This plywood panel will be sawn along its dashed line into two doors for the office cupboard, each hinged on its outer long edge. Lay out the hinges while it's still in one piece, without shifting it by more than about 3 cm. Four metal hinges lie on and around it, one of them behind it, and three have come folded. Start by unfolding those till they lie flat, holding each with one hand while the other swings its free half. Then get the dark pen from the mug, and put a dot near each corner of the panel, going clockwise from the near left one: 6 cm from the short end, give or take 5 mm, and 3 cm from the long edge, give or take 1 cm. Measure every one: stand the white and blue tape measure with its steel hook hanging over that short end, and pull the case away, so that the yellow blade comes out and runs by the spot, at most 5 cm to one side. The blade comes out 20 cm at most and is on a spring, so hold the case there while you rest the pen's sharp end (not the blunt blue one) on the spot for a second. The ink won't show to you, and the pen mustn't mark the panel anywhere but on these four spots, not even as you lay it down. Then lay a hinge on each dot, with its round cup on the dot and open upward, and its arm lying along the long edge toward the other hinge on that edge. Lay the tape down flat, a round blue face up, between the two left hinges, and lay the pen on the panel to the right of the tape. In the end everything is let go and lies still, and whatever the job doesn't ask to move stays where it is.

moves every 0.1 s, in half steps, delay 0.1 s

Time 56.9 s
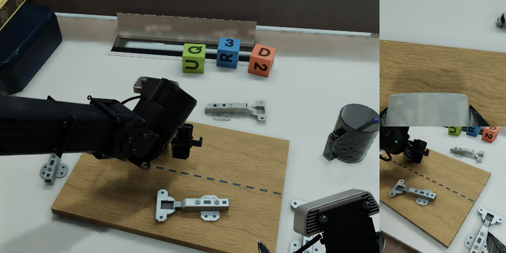C547 R529608309470543585594500533087 L482640379497569572599512493064

L500508498
L500508498
L500508498
L500506498
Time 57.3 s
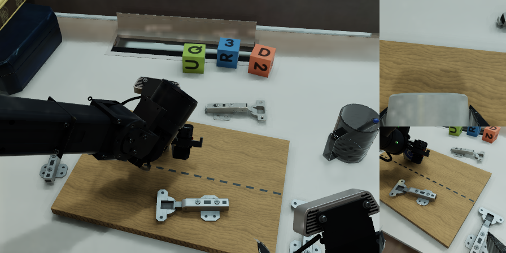C547 R529608309470543585594500533087 L482640379496568573599512493064

L500506498
R514498502496504500500 L500506498498500500525
R528496503494506503500 L500506498498500500525
R541500504490508501500 L498506498498500500521
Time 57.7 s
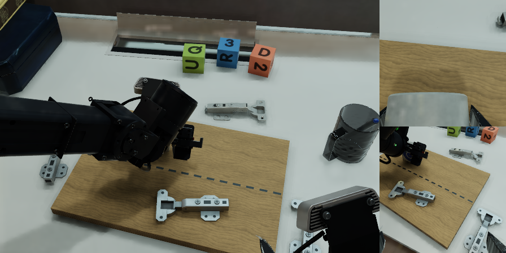C547 R532607310472543586595502530087 L482642378497570571599512492084

R542506501486508498500 L498490502
R526508499490504497500 L500476504
R512510497492500499500 L500468504506498497500
R504508498 L500454496506498497500
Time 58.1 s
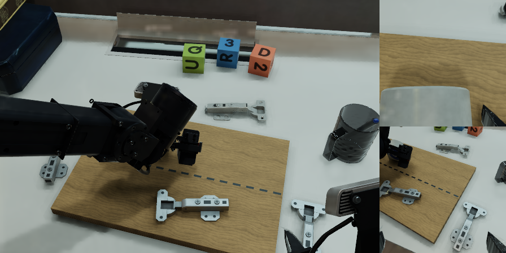C547 R537607311476547585596503526087 L482642378497570571599512492087

R502506498 L501444490506498497500
R500504498 L508430481506500497500
R500504498 L512422479506502497500
R500504498 L526408481506510497460
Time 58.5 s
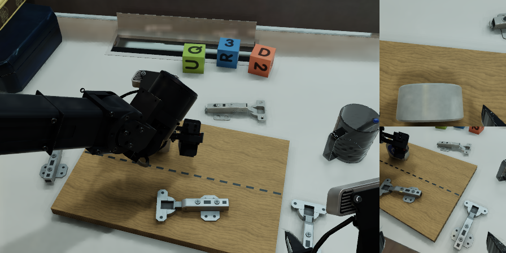C547 R537607310475548584596503527087 L483632376499569572599510492087

R502504498 L536400484508514497460
L564418483513526494466
L586442480515536494486
L616468479523548491495
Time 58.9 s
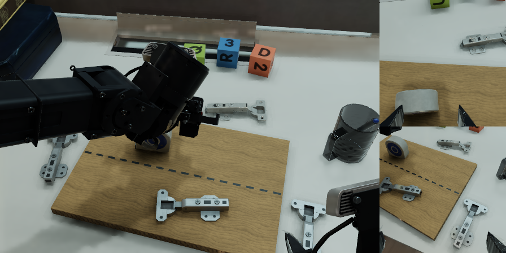C547 R537608310475549584596503527087 L494616372512564576597507479042

L635478479531554487500
L646490478539556486500
L646492478543554485500
L646484478551552484500
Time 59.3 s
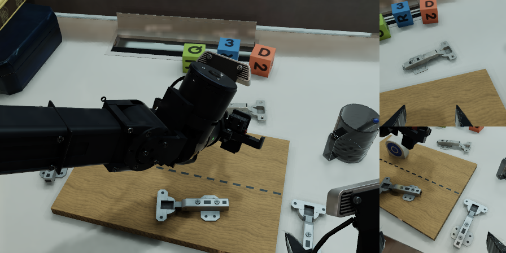C547 R538608310475548584596503527087 L519616368543546578586507449041

L646480476555550484500
L646480474559548483500
L644476474560546481500
L632482473560540481500
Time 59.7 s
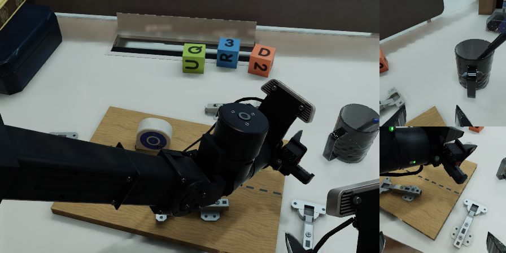C547 R538608310475548584596503527087 L543617364565521573571518431041

L622492474560534481500
L588500478547524485500
L560502481533516488500
L529486491519508492500
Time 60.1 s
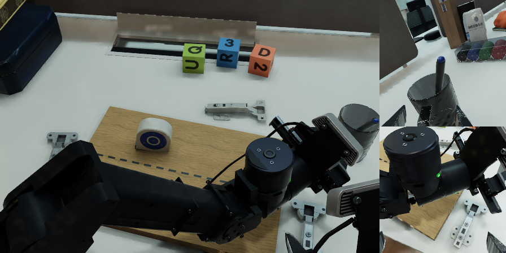C547 R538608310475548584596503527087 L564621360580494560558535426041

L511480493511504493500
L504480496508502495500
L504484496506502495500
L504488496
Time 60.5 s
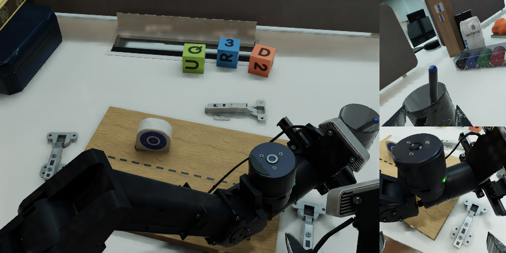C547 R538608310475548584596503527087 L565620360580490559558536427041

L504488496
L504490496
L502494496
L502498498
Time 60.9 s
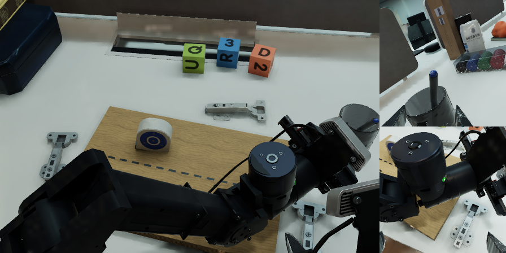C547 R538608310475548584596503527087 L566618359580488558558536427041

hold
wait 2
L511500509
L522502520502500502500
L529506525
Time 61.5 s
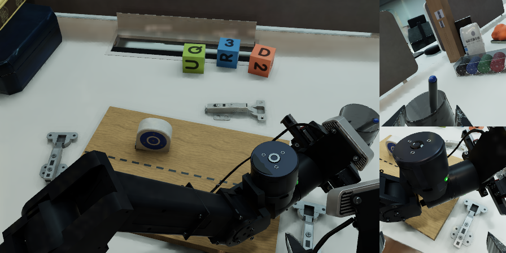C547 R538608310475548584596503527087 L568617360580486558558537427041

L529508527
L527506523
L524504519
L520512516
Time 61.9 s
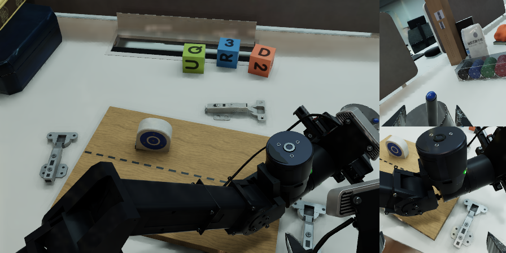C547 R538608310475548584596503527087 L573617365581486558558537428041

L516518514
L507512509
L501500506
L498490502500498500460
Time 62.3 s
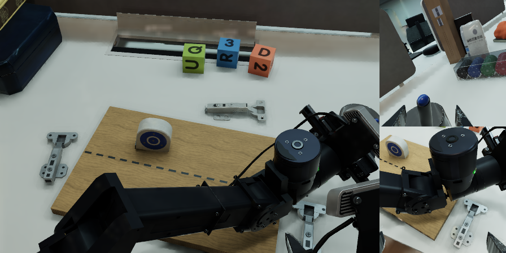C547 R538608310475548584596503527087 L575619366581488558557538427041

L498490502502500500460
L498488502502498500474
L498488502500500500488
L498490502500500498489
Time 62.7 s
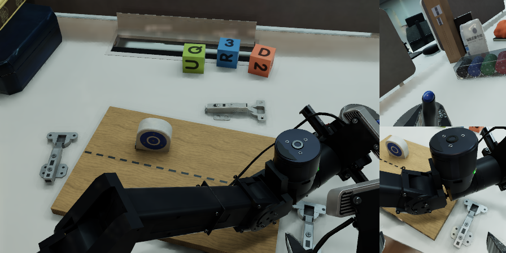C547 R538608310475548584596503527087 L575619366581488558557538428013

L498490502500500498489
L498474502
L496458500502498496490
L498446496
L497444494
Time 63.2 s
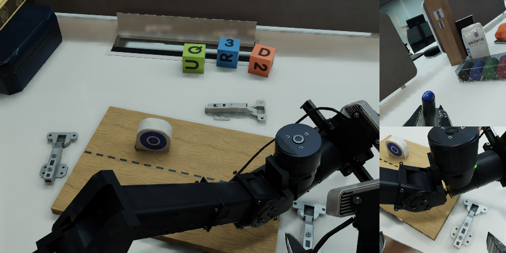C547 R538608310475548584596503527087 L575615366581487558558538428012

L497440488
L496434484
L496422482
L498418482
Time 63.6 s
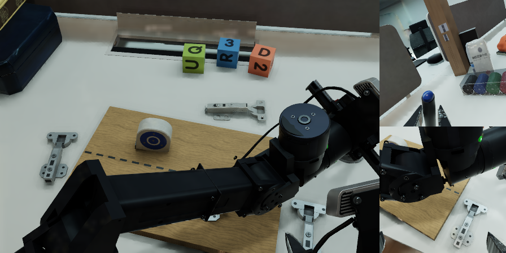C547 R538608310475548584596503527087 L575600364580486558559537428012

L496420482
L492420483
L466432488
L443446494
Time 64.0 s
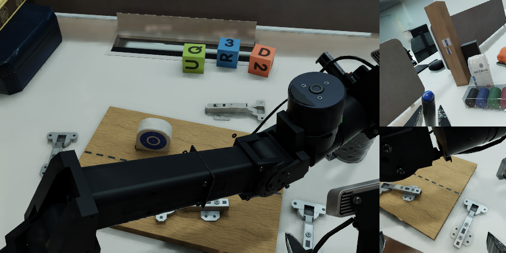C547 R538608310475548584596503527087 L574587361581486558558538428012

L406466504498498498490
L381482511496500498490
R494502505 L367488515
R491502509502502500500 L362484511498500496490
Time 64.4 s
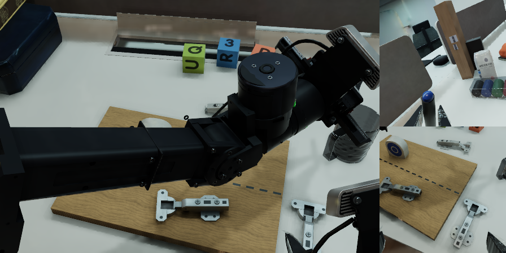C547 R537608310475549584596503527087 L555582361580490559558538427012

R462510542506508501500 L352486508496502496490
R438516573511514505500 L342488506496502496490
R420520593515520508500 L346490509494502497490
R415510602519524512500 L360496510494502499490
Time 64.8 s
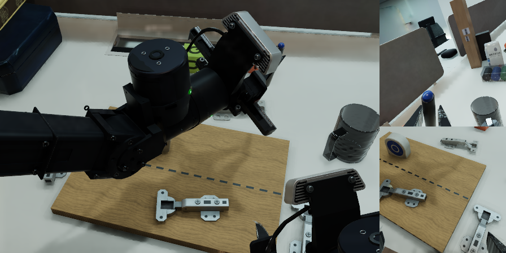C547 R528613318478549584597501525087 L525580363580491559558535427012

R413506604522526514500 L372506506488504501490
R411502604522524516500 L372516504482504502490
R411500604522524516500 L370524506474502503490
R411506602522522514500 L370532506470502505490
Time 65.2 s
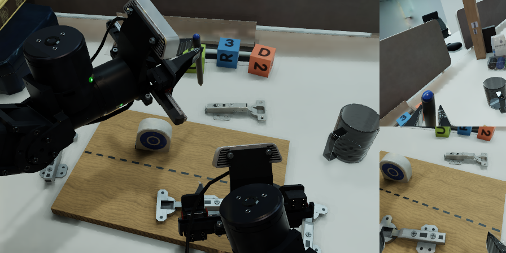C547 R511620337488542590599503512087 L498579365580495560558530425012

R411508600520522514500 L370536506468502506490
R412510598517522512500 L372540506466504506490
R416510594517522512500 L372542506464504506490
R421512587515520510500 L372546506462504506490
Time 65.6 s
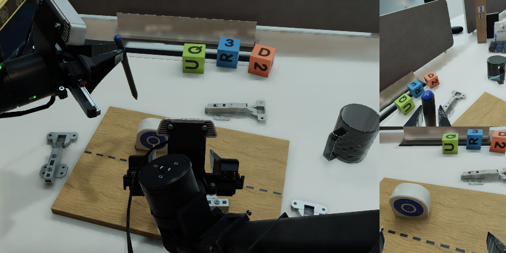C547 R493625357497533594600507501087 L472582367580507560558519421012

R443506565513516507500 L378548506462504506490
R463500544509514505500 L384546505464504506490
R484494522506510503500 L416532501474506503490
R497494506504506504500 L441526498482506502490
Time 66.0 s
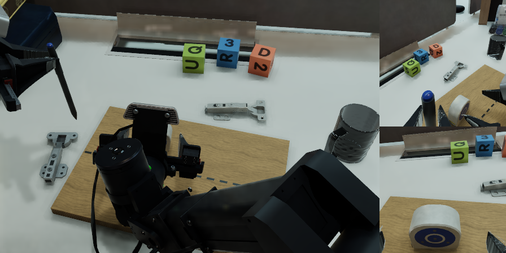C547 R482628369504527596599511493087 L446589370578522558559504419012

R502494500 L475520497488506499490
R500492500 L492512497494504499490
R500492498 L502508498
R502492500 L502508500
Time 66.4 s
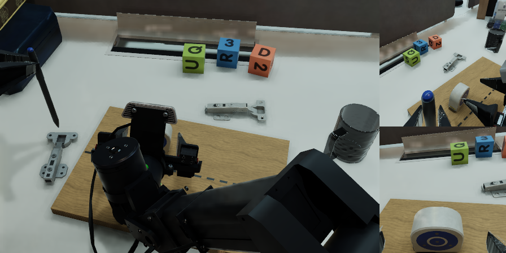C547 R482628369504527596599511493087 L443590369580524555557501418012

R500494500 L502508500
R500494500 L502508500
R500496500 L502506500
L500504500
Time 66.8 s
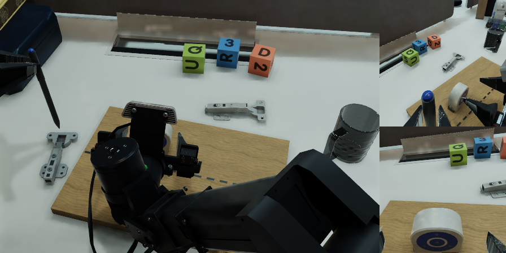C547 R482628369505526596599512492087 L443591369580525555556500417012

hold
hold
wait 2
R499512512
R501526524
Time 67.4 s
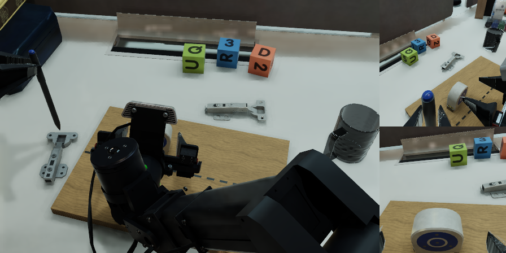C547 R482628369505526597599512492087 L443591369580525554556499417012

R500544534
R500554540498496498500
R498546538
R495538531
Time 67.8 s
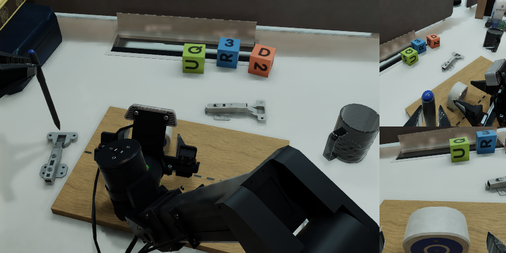C547 R482636376505526596599513491087 L443591369580525554556499417012

R494530521
R493530513
R495516507
R498502504
